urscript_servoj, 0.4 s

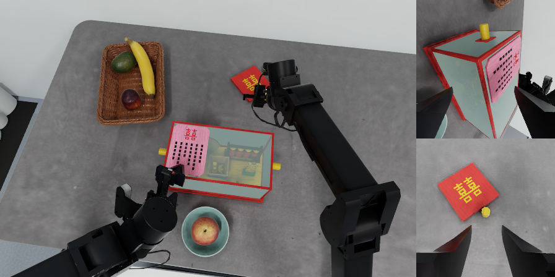R joints 19 138 122 -39 10 14, 579 -133 84, 57 3 -82, 4 -100 0, 40. L joints -50 70 42 -14 -26 -112, 278 89 156, 75 -21 -62, 60 -17 78, 83. Camera 144 5 765, 38 4 -92, 11 -99 0
servoj([0.3380, 2.4049, 2.1344, -0.6869, 0.1672, 0.2409]) # right
rq_move(139) # right
servoj([-0.8786, 1.2259, 0.7407, -0.2492, -0.4600, -1.9521]) # left
rq_move(13) # left

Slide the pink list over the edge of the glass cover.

servoj([0.3593, 2.4747, 2.2154, -0.7198, 0.2438, 0.3421]) # right
rq_move(137) # right
servoj([-0.8786, 1.2259, 0.7407, -0.2502, -0.4600, -1.9521]) # left
rq_move(10) # left
